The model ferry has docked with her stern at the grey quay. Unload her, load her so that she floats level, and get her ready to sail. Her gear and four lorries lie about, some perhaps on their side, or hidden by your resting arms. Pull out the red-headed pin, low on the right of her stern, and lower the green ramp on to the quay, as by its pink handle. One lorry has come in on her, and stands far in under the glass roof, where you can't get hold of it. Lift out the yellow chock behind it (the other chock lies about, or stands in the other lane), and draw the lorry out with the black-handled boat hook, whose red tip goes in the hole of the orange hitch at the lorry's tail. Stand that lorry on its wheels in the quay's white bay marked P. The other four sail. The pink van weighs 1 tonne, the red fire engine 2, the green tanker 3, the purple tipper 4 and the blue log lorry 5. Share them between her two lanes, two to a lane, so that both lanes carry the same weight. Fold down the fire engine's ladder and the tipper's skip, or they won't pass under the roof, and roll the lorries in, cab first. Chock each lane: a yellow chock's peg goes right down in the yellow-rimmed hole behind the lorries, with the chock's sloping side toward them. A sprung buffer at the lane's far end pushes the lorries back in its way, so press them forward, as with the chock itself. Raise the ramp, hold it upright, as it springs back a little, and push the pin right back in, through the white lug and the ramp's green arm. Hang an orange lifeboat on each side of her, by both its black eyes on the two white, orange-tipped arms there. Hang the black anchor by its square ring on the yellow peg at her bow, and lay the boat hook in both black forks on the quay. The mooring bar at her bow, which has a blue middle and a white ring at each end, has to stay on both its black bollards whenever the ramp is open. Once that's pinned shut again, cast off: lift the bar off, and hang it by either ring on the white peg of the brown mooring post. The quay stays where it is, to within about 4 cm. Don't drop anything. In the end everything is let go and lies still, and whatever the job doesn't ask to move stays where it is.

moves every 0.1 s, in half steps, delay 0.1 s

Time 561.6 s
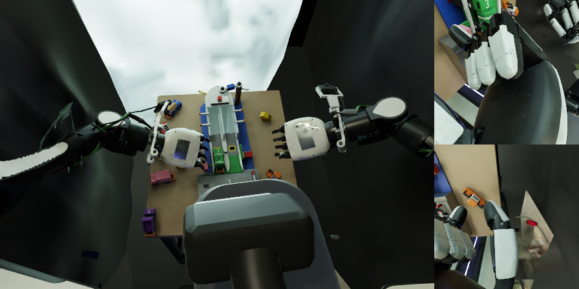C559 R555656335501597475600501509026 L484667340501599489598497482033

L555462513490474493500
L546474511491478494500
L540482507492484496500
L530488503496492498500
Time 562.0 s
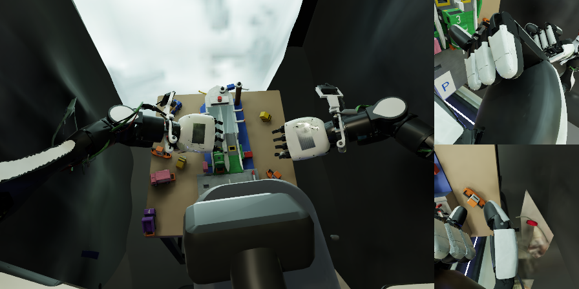C559 R555656335501597475600501509026 L492661342507598480600494502034

L524494502498492497500
L521500501496492498500
L520502500494492499500
L521502501496492498500
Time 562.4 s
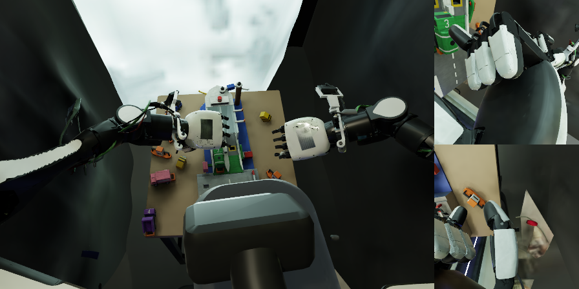C559 R555656335501597475600501509026 L495660343508597479599493508034

L521500501496492498500
L520502500495492496500
L518500501496494498500
L512500499
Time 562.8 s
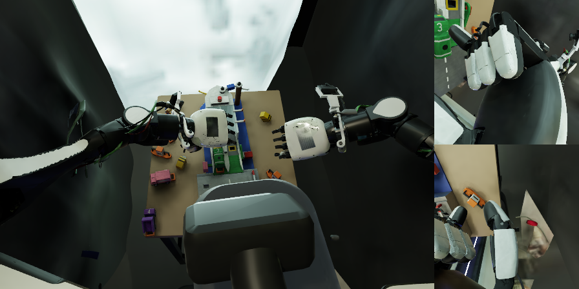C559 R555656335501597475600501509026 L498661344511596476599492515034

L507498500
L506496498
L503498498
L503498498
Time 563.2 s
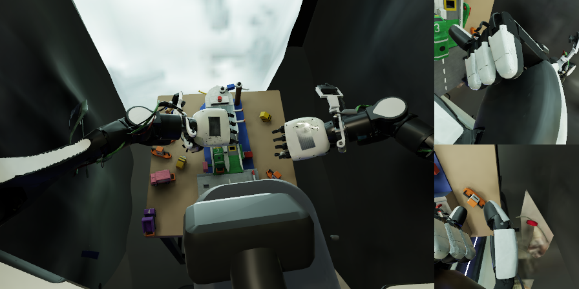C559 R555656335501597475600501509026 L499661344511596476599493515034

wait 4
L514510489500502500507
L527522477500504500507
L529536473499504498506
L523544475497504500505
L511532484
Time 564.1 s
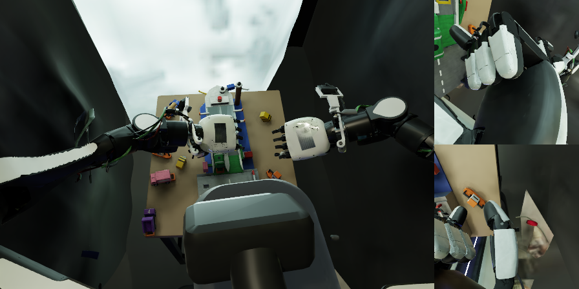C559 R555656335501597475600501509026 L504664341512597477599491513037

L503526490
L502524496
L500520497
L499512498
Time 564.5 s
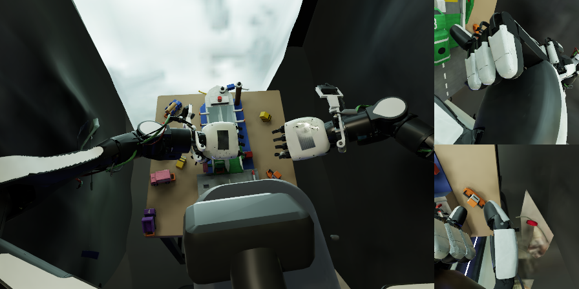C559 R555656335501597475600501509026 L505669339511596476599491512037

L499504498500500500461
L499504498500500500461
L499504498498500501475
L497504500498500501477
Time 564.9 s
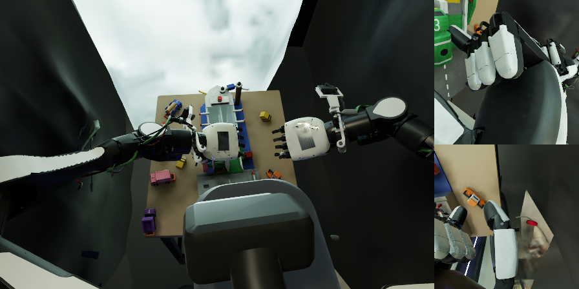C559 R555656335501597475600501509027 L505669339512596476599491512026

L497502500500500500477
L498502501500500500477
L499478498
L499454498
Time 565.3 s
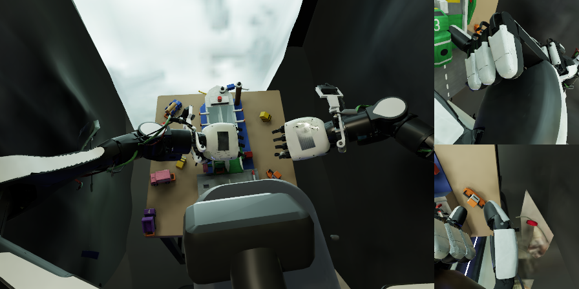C559 R555656335501597475600501509027 L505669339511596475599492512026

L500458503
L500472510
L499490506
L501492502
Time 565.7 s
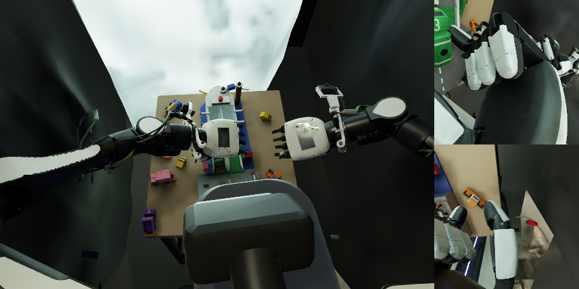C559 R555656335501597475600501509027 L505665339510596475599492512026

L501492502
L502492503
L501496502
hold
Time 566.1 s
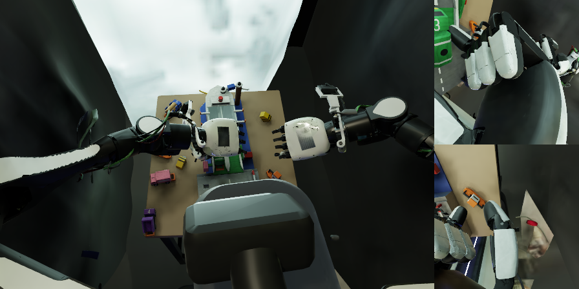C559 R555656335501597475600501509027 L505664339511596475599492512026

hold
hold
L495492474
L490484447
L486486425501502502490
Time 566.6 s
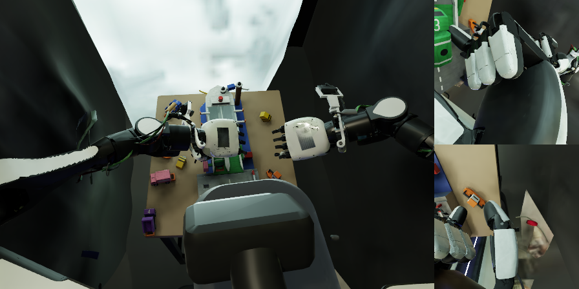C559 R555656335501597475600501509027 L504663335511596476599492512026

L482492420
L482498423501498502490
L479504423
L480508420500500503490
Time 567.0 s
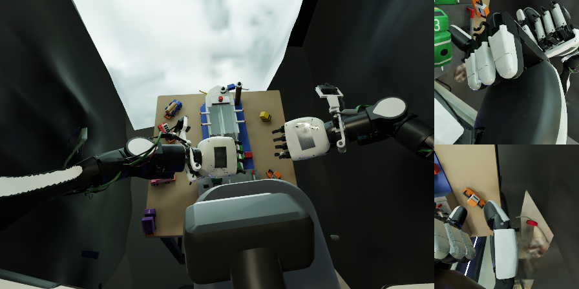C559 R555656335501597475600501509027 L503661323511597478599491512026

L482510433
L484512442
L485514451500498503490
L486516458
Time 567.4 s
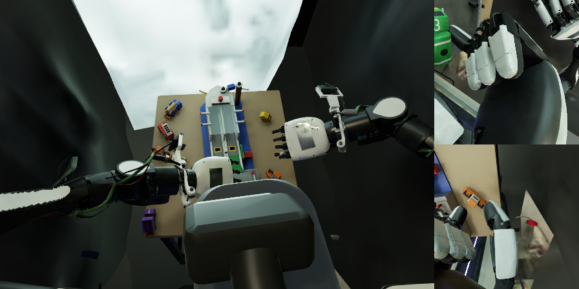C559 R555656335501597475600501509027 L500663311510597479599492512026

L491520464
L495520474
L496520478
L498518481
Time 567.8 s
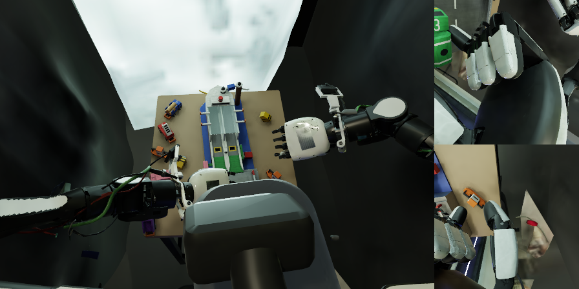C559 R555656335501597475600501509027 L498665307510597479599493513026

L499512486
L500512490
L504512495
L504516495
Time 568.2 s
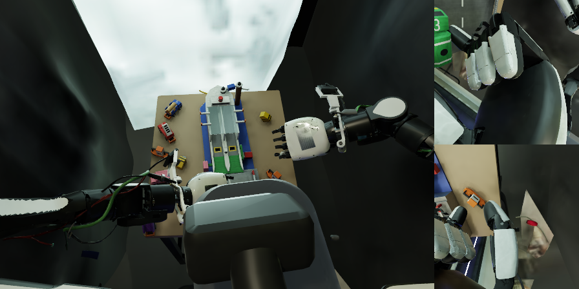C559 R555656335501597475600501509027 L498668305509597479599493513026

L502518496
L502512496
L502506496
L502506496
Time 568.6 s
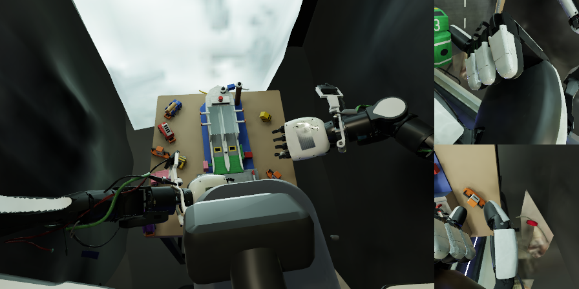C559 R555656335501597475600501509027 L498669305510597479599493512026

L502506496
L501504494
L499504496
L499504496
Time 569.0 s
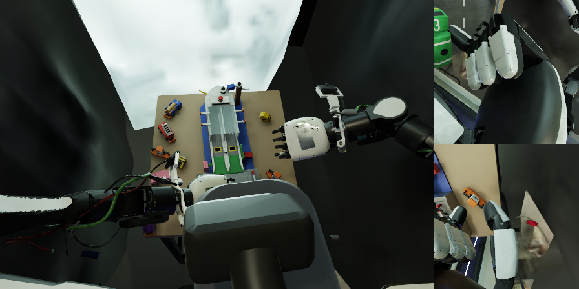C559 R555656335501597475600501509027 L498669305510597479599492512026

L499504498
L499504498
L499504498
L499502498500500500516
L500500500500500500516
L497478500498500501514
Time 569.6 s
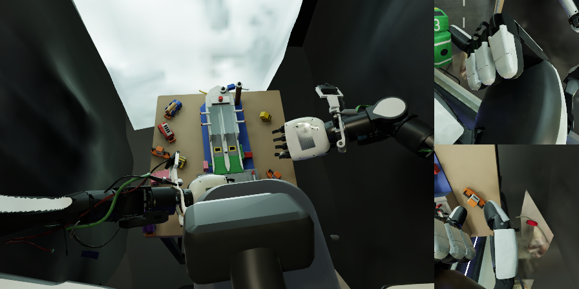C559 R555656335501597475600501509027 L498669305510597479599492512027

L495456506501500502508
L487442520506492501514
L480446523504482502513
L471458525501470504510
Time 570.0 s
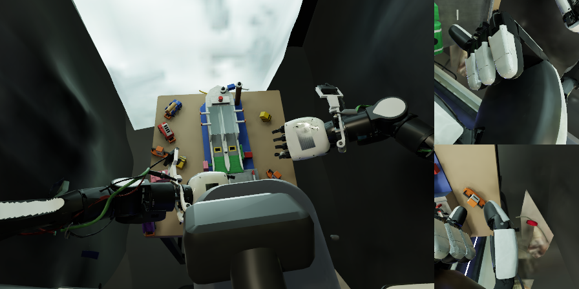C559 R555656335501597475600501509027 L497664304509596475599494514036

L465466524499464506507
L466474521496460505506
L466478521498460504505
L469486519497460502500
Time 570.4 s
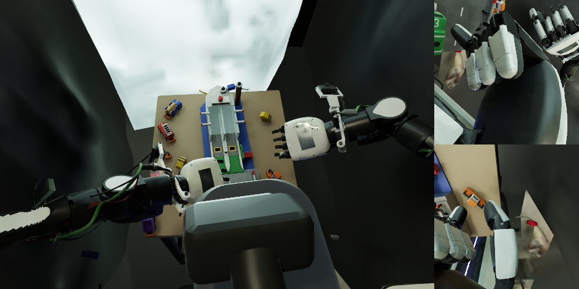C559 R555656335501597475600501509027 L492659308512596474593499538041

L469490516497462502500
L470492517498462501500
L469496516499462498500
L469498516499462498500
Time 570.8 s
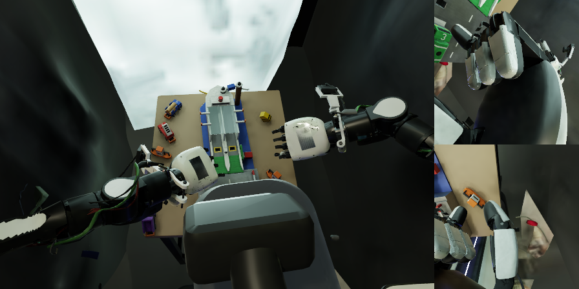C559 R555656335501597475600501509027 L486658311518595474579502561041

L466502515497462500500
L468504514497460500500
L471506515499460498500
L474508512499462496500
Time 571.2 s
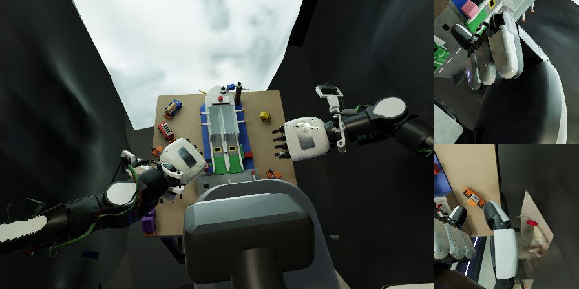C559 R555656335501597475600501509027 L479658314526594478559502581041

L473510511499464496500
L471512512499464496500
L470512513501462494500
L470516513502462493500
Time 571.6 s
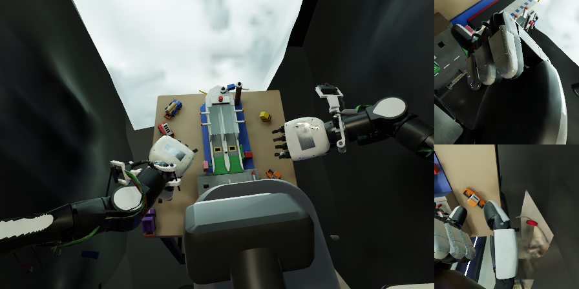C559 R555656335501597475600501509027 L474660317537592487533501594041

L468518514502464493500
L467524513502464493500
L468526514504462495500
L467530513504464495500
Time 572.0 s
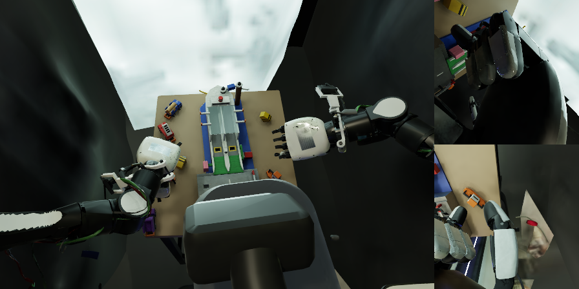C559 R555656335501597475600501509027 L468664319544590500506497600041

L474528512504470495500
L479524509503480498500
L485520506503484498500
L486518505503488498500
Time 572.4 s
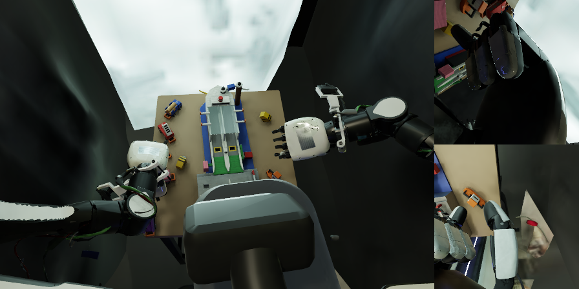C559 R555656335501597475600501509027 L464668321547588509490495599041

L489516506502490499500
L489512506502490499500
L492512506503490498500
L489512506503490498500
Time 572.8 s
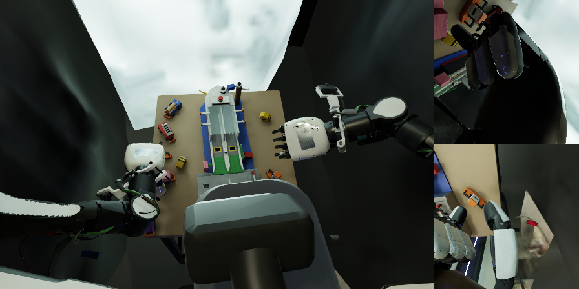C559 R555656335501597475600501509027 L462671322547587514483493598041

L491512504502490499500
L492506503
hold
hold
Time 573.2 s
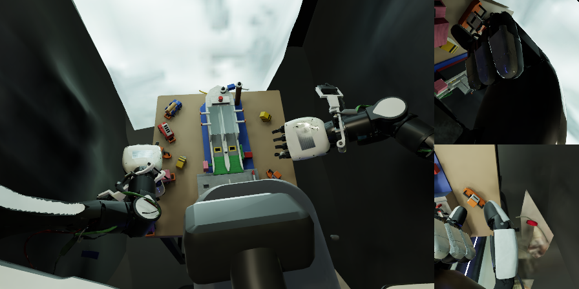C559 R555656335501597475600501509027 L461673323547586518478492597041

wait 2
L509508516
L522518529
L528528527
L529536521
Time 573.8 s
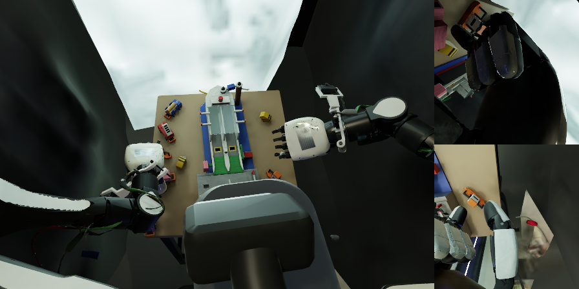C559 R555656335501597475600501509027 L462676326547587518477492597041

L520534510
L512530503
L506518501
L503508500
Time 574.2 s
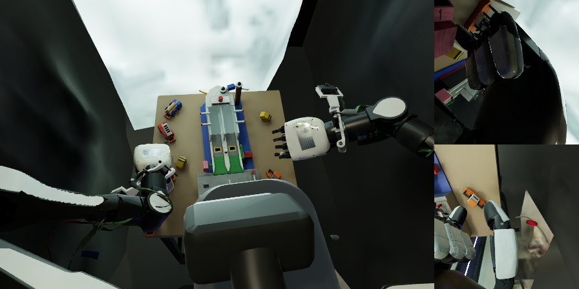C559 R555656335501597475600501509027 L465681328547586518477493597041

L501502502500500500460
L500500500500500500460
L500500500500500500471
L500500500500500500478
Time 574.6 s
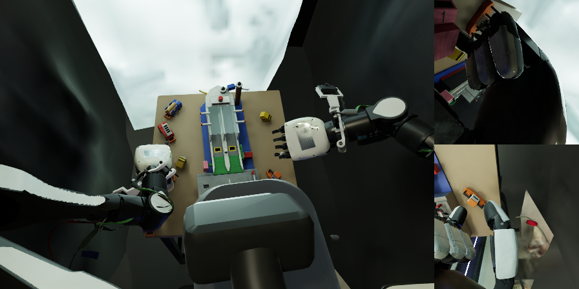C559 R555656335501597475600501509027 L465681328547586518477493597026

L500500500500500500478
L500500500500500500478
L500476500
L500450500
L501456502
L499474506
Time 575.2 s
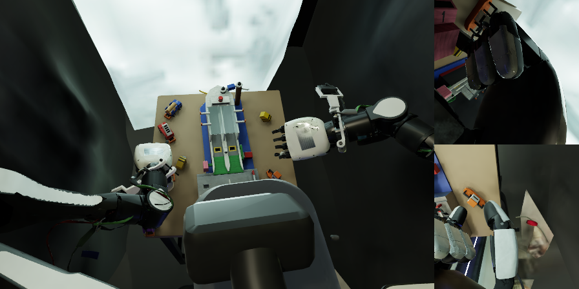C559 R555656335501597475600501509027 L466676328548586517478493597026

L498494501
hold
hold
hold
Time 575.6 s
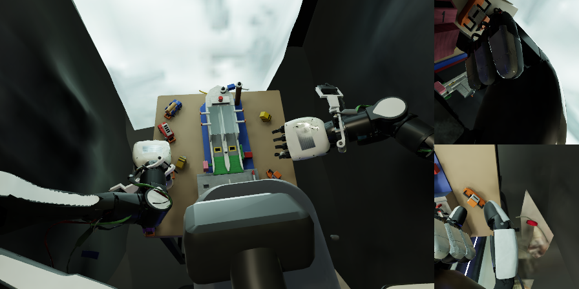C559 R555656335501597475600501509027 L465676327548586517477493597026

L506472501504506499490
L512444499506512498490
L523412497509522496490
L526394495514528495490
L529392495518530494490
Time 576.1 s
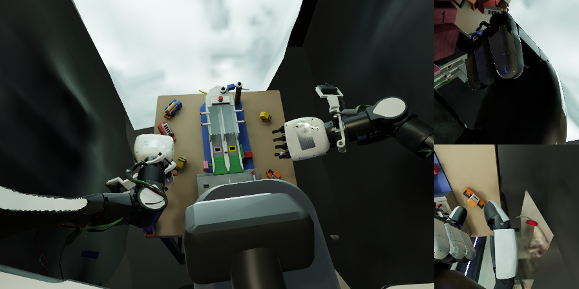C559 R555656335501597475600501509027 L470662327551585514492489599026

L528400494519530495490
L531416494518532497490
L532428493515534496490
L532444493513536498490
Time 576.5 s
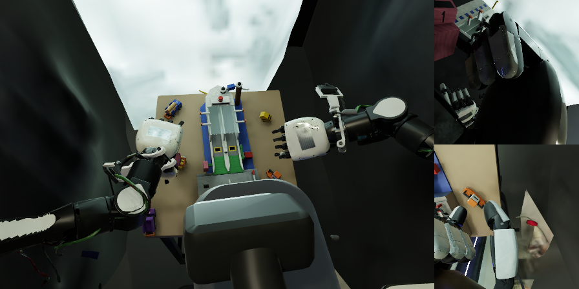C559 R555656335501597475600501509027 L477646326555583510515478596026

L531454494512536499490
L531470494507536502490
L532476496504536502490
L532484496503536500490
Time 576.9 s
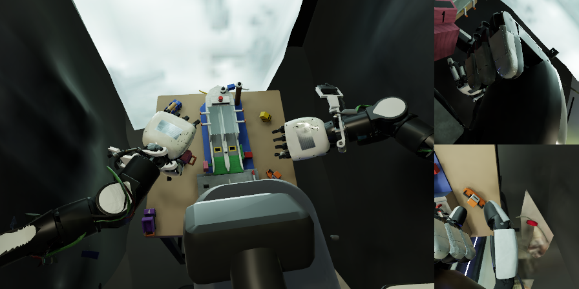C559 R555656335501597475600501509027 L484640324556583501537474589026

L533488497503538500490
L530496497502538503490
L532500499501538502490
L532510499498538504490
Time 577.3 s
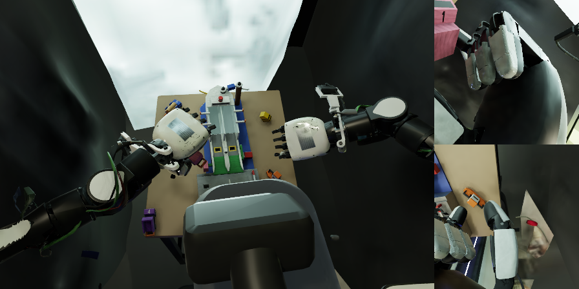C559 R555656335501597475600501509027 L490638323553584489559473576026

L533516497496538505490
L533524497496540508490
L535532496496540508490
L535542496494540509490
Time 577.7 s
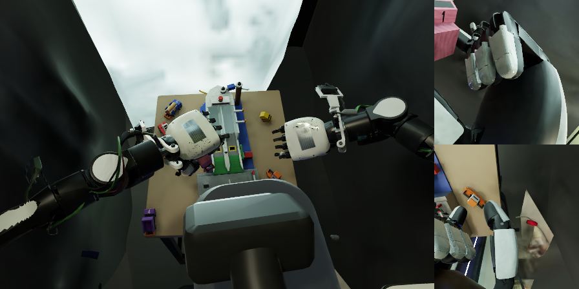C559 R555656335501597475600501509027 L496642322543586474580477556026

L535550493492540509490
L535562493490538510490
L536570495488538511490
L535576493488536511490
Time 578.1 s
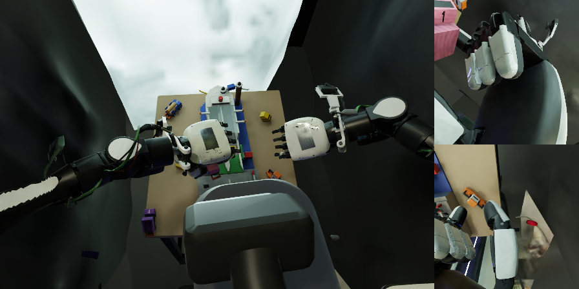C559 R555656335501597475600501509027 L501651321531588463591484538026

L535576493490534510490
L528562494493524508490
L521552501494516505490
L514548509495512504490
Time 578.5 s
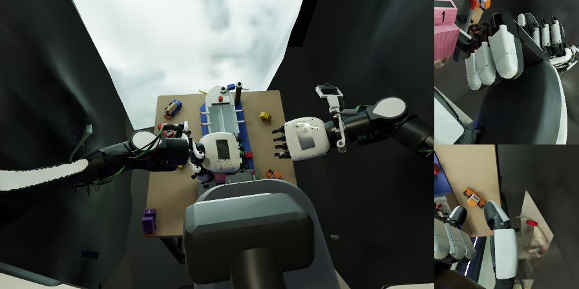C559 R555656335501597475600501509027 L506663321517587454598492520026

L505538526497506502490
L501528537
L497514550
L496506551
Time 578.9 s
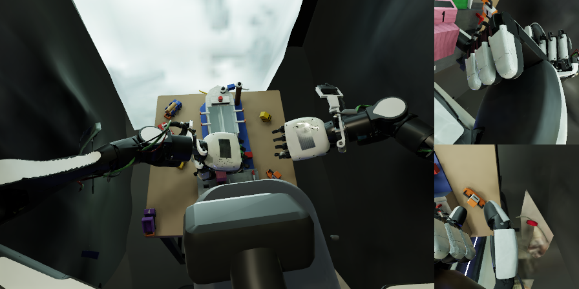C559 R555656335501597475600501509027 L506669326514587452598493517026

L497504540
L500500533
L500500530
L497500530
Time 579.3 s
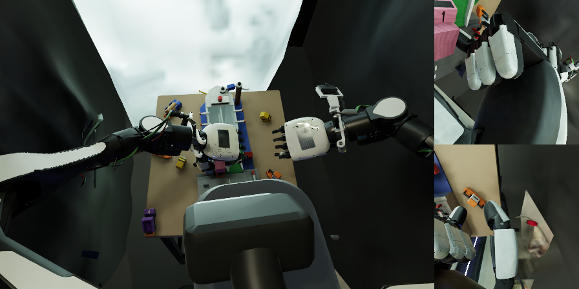C559 R555656335501597475600501509027 L506670333514587452598493517026

L499500526
L500500520
L499500518
L498500517
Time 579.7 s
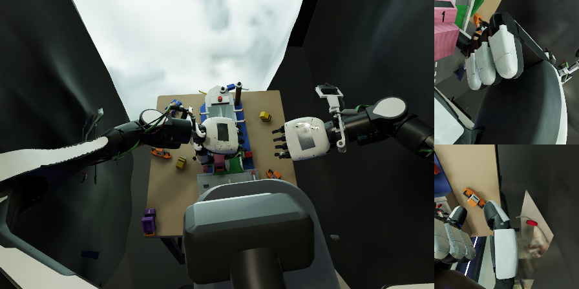C559 R555656335501597475600501509027 L505670337514587452598493517026

L498500517
L499500516
L500500510
L501500504
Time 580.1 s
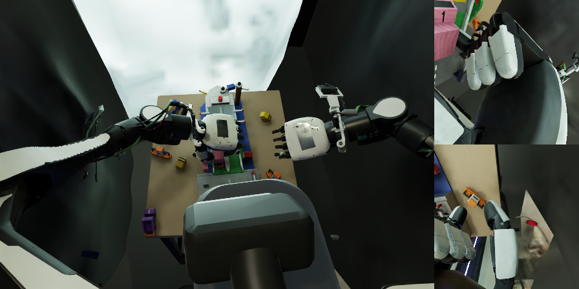C559 R555656335501597475600501509027 L505670340514587452598493517026

hold
hold
L500500503500500500517
L500500503500500500517
L500500500500500500513
